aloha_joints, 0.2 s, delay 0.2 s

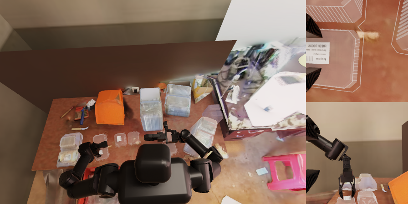R joints -19 -36 44 -93 -112 52 18, 309 60 306, 1 100 0, 0 0 -100, 51. L joints 9 59 -19 -84 -21 17 -55, 274 504 36, 0 0 -100, -97 -26 0, 51. Camera -36 -8 1497, 49 -1 -87, -5 -100 -2
[0.159, 1.035, -0.329, -1.464, -0.373, 0.296, -0.958, 0.54, -0.326, -0.624, 0.761, -1.631, -1.963, 0.913, 0.313, 0.54]

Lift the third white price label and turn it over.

[0.144, 1.021, -0.342, -1.438, -0.382, 0.284, -0.952, 0.53, -0.326, -0.624, 0.761, -1.631, -1.963, 0.913, 0.313, 0.54]
